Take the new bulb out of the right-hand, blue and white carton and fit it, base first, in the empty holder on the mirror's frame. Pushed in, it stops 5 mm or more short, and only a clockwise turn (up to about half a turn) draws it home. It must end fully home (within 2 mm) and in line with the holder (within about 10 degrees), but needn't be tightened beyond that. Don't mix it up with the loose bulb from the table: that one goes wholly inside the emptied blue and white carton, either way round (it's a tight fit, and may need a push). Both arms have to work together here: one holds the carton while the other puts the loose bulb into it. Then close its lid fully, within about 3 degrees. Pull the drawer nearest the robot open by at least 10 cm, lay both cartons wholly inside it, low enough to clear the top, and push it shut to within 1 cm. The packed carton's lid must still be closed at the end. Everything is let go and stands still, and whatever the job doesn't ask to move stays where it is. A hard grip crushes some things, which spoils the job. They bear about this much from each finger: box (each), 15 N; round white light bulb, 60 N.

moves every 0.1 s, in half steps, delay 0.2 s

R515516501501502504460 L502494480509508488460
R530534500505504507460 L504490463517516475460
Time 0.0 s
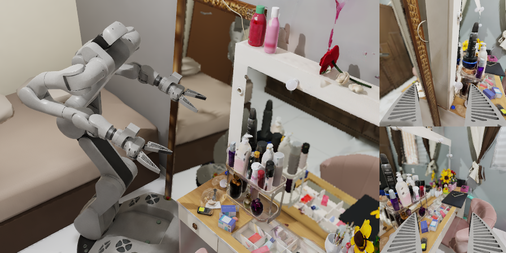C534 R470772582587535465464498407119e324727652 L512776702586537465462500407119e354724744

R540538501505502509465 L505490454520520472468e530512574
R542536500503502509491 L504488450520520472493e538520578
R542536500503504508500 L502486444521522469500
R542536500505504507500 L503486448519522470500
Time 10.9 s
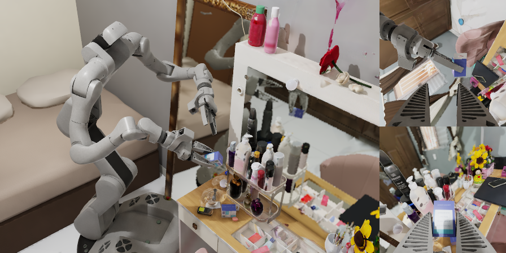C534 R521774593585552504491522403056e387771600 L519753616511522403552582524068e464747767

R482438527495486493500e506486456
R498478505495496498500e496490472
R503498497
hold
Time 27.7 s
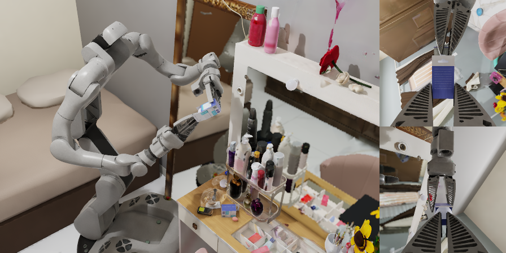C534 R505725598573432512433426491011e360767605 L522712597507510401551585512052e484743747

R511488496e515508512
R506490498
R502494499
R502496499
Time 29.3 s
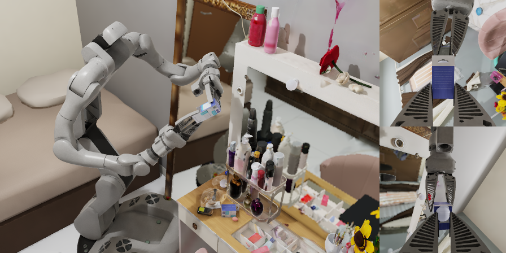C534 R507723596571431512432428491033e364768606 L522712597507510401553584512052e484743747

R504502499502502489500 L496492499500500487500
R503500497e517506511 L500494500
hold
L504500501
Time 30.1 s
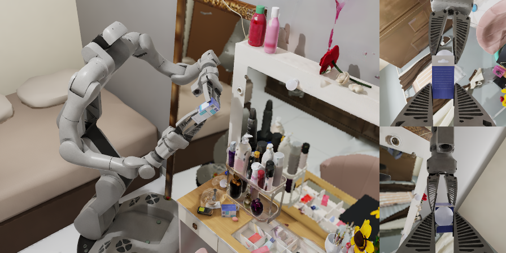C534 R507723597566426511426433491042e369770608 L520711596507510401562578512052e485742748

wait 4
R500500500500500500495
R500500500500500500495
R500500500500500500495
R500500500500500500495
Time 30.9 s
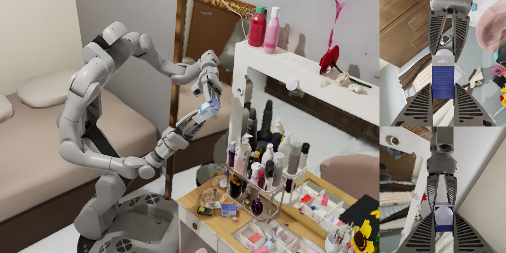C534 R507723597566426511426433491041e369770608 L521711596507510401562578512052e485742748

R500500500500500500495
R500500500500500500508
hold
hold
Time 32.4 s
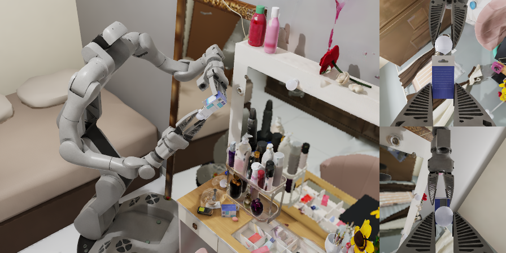C534 R507723597566426511426433491040e369770608 L527705601508510401562578513052e488737749

L505488515
L503488514
L500488513
L501490510
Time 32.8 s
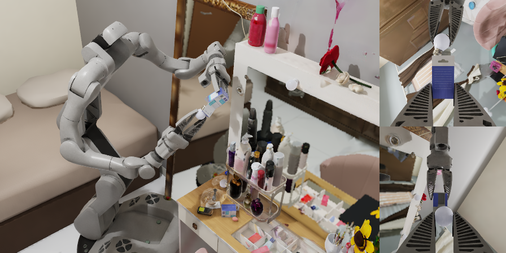C534 R507723597566426511426433490040e370771610 L529704605508510401562577513052e488735752

Re510504516 L501490508
Re510504518 L499488509
L499488509
L498492505
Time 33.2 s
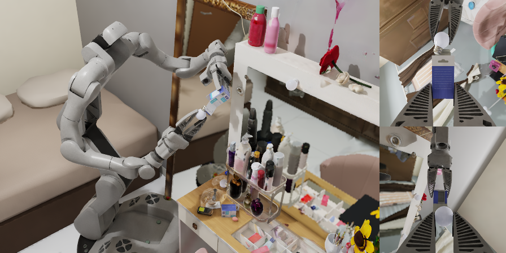C534 R507723597566426511426433491040e370771611 L531702607508511401562577514052e488734753

L494494502
L492494501
L494494500
L494494500
L494494500
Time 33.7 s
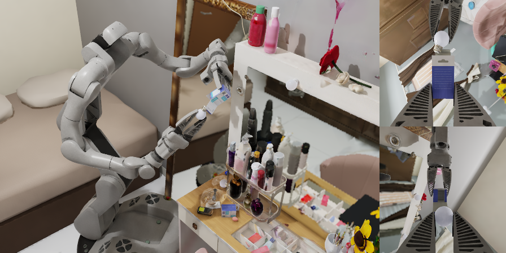C534 R507723597566426511426433491040e371771612 L531702608508511401562577514052e488733753

L494496502
hold
hold
hold
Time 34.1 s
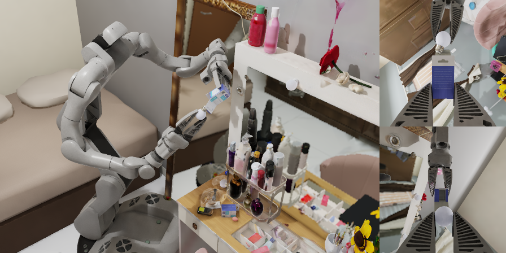C534 R507723597566426511426433491040e370771612 L531701608507510401562578513052e488733754

hold
R500506506495498504500 L486500526
R500510511491496510500 L472500552
R499510515489496510500 L465510563
R498506511494498506500 L477518542
R498506511492498507500 L477522542503500503500
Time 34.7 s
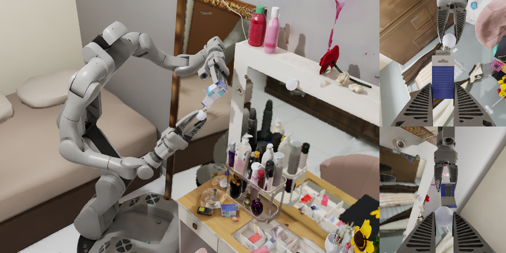C534 R507724598569429515429430493040e369770611 L527699615507509401562578511052e485734758

R499506515489498510500 L471518555500498506500
R500508517489496510500 L467524563501498508500
R498504513494496506500 L477528538502498506500
R503502514492498507500 L478536535500496513500
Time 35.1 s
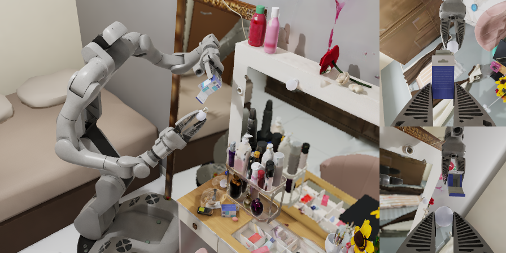C534 R507726600573435520434425496040e365769608 L522700626507508401560579511052e477735767

R507500519488496508500e493496492 L472538548495494521500
R505500520486496509500 L471548550494492525500
R507500525484496510500 L472558548494490532500
R508502529481496511500 L474562547494490536500
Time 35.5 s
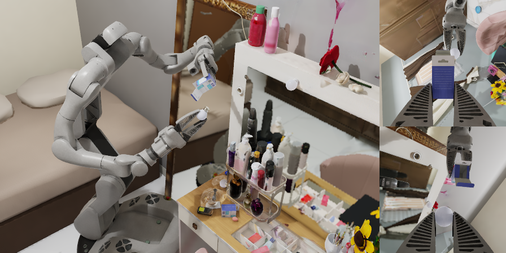C534 R508727603576441526439421501040e363768606 L517704635510506401553584510052e465739774

R505500521487496507500 L483550529494494525500
R506500523487496507500 L483548529494492525500
R512502528482496509500 L478548540492490530500
R507498519485496505500 L480542528494492525500
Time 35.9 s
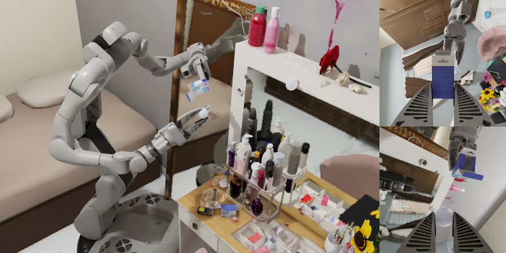C534 R510728607579449534444417508040e362767602 L513712644515503401535593508052e448745778

R507498521485498505500 L483544529494492525500
R511498526481498507500 L480548541492490532500
R507494521487498505500 L485542531494492525500
R507494521485498505500 L483544531494492525500
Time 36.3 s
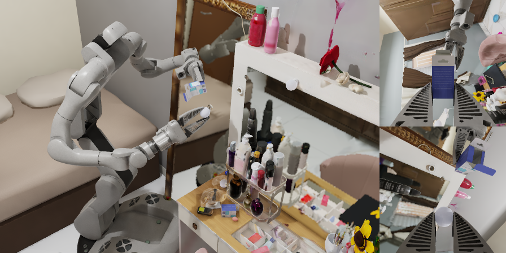C534 R512729611582458540449416516040e362766598 L510719651520500402518598504052e433748780

R511496526481496507500 L479546541492490530500
R507494519486496503500 L483538529493492524500
R507492519486498503500 L483542529494492525500
R511496526480498505500 L480548541492490530500
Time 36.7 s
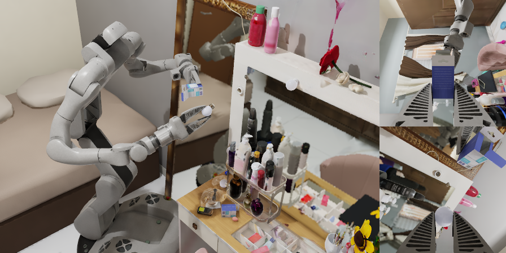C534 R514730615583467545453415525040e362764594 L506727658526499403500600499052e417748780

R507492521484498502500 L483540531493492524500
R507494521484498502500 L483544531493492524500
R511498524480498505500 L482550538492490530500
R507494521484498502500 L486544532494492525500
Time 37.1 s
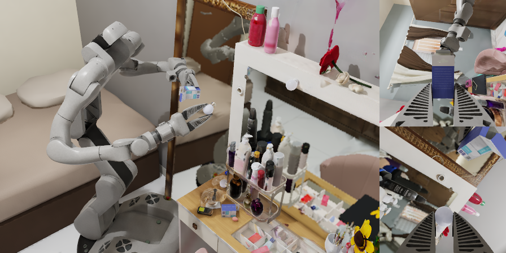C534 R516730619584475549456417534040e364763590 L503735664531499405484599494052e405745780

R507492521485498501500 L488548532493492524500
R511498526482500502500 L486556539491490529500
R509496525484498502500 L485548531494492525500
R507496527483498500500e515492476 L485550531494492525500
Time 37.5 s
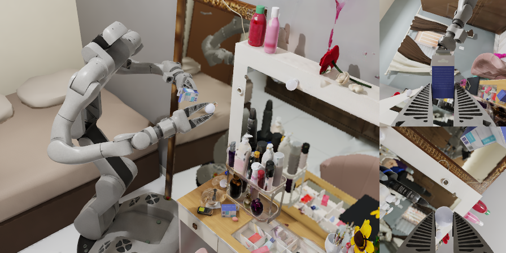C534 R518731622584484552458421544040e366762587 L501743671536500407468594487052e395742779

R511498530481498500500 L487560534491490529500
R509496526485498499500 L489556529492492524500
R511494524485498499500 L487554530493492524500
R514498529483498500500 L486560532493490528500
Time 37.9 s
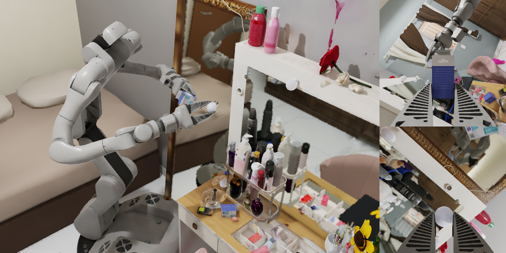C534 R519731627584492554459426553040e369761582 L498754677542501409453586480052e388737779

R512496528483498500500 L487558530494492525500
R513494530483498500500 L489562529494492525500
R514498535482498498500 L490568531492492526500
R514496533484498497500 L489564529494492525500
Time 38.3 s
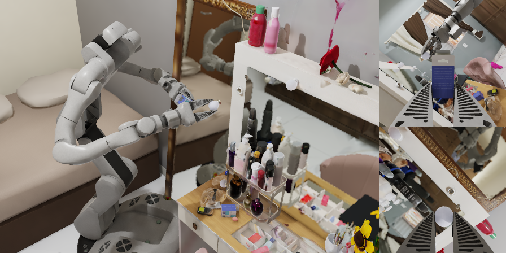C534 R522732630584498554459432561040e374760579 L496764683546504411441576473052e384734778

R518494534483498495500 L489564529494492525500
R522496539482498496500 L489570529492492526500
R521494537483498495500 L488572527494492525500
R526490538483498493500 L488570526494492525500
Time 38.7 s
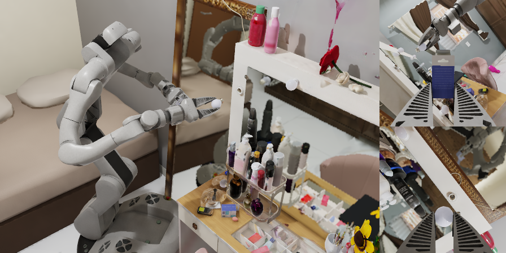C534 R526733637584504554459440569040e380760577 L495776689551507414431563464052e383733779

R532492542483498493500 L488572527493492528500
R531488540485498493500 L488570527494494525500
R534486537487500492500 L487570528494494525500
R537490538488500491500 L488570527494494525500
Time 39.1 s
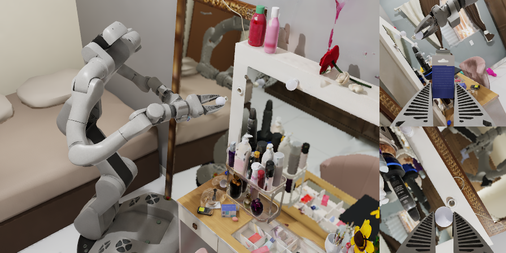C534 R531733644584508554457450575040e389761577 L493789695554511417424548457052e383733779

R534488537488498491500 L490566525494494525500
R521490522494498494500 L493544515497496516500
R517490517494500494500 L493536511498498511500
R516496522494500496500 L493534511496498512500
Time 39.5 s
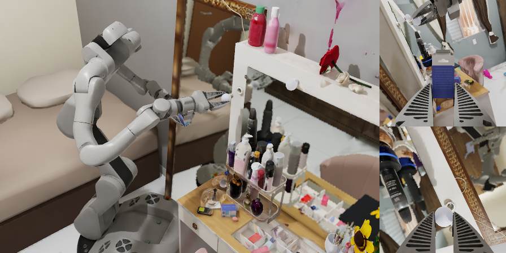C534 R537733650584509553455459579040e398762579 L491801700556516419419533451052e386733780

R516492522496498495500 L493532511498498511500
R514494516496498495500 L494528508500498511500
R512496515 L494524506499498509500
R507494514499498496500 L493520505498498507500
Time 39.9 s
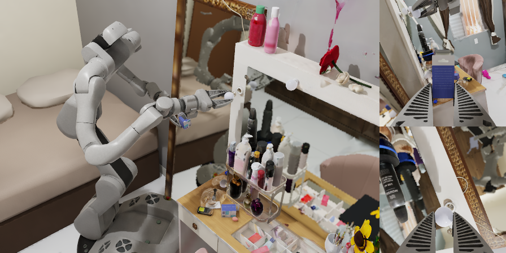C534 R541733653585509552454463581040e402762580 L490806702557518420418527449052e387734781

R507494513 L494518502498500507500
R505494513499498496500 L496514501498500507500
R507492513 L494516502
R507494513 L494516502499500504500
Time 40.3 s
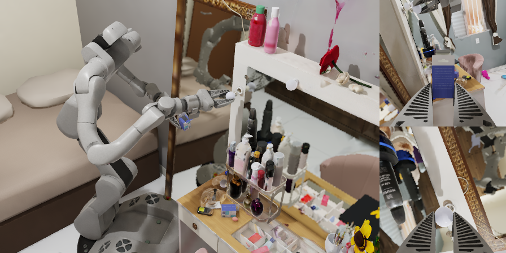C534 R542733654585508553453466581040e404763581 L490809704557519420418522447052e387734781

R506494511499500498500 L496512501
R501492508 L496506499
R500492506 L495504498
R498494507 L497502497
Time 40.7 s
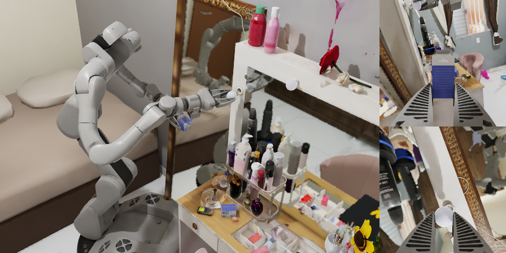C534 R544733655585508552453467582040e405763582 L490812705557520421418520446052e388734781

R498496507 L497502497
R498496505 L497500497
R499496504 L496500495
R499498503 L497500497
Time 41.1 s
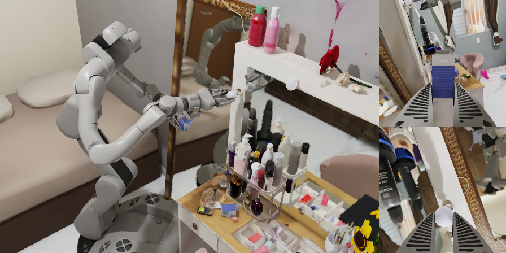C534 R544733656585508552453467582040e405763582 L490812705557520420418520446052e388735781

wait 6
R506500506
R513500512501500497500
R519496512
R517496511
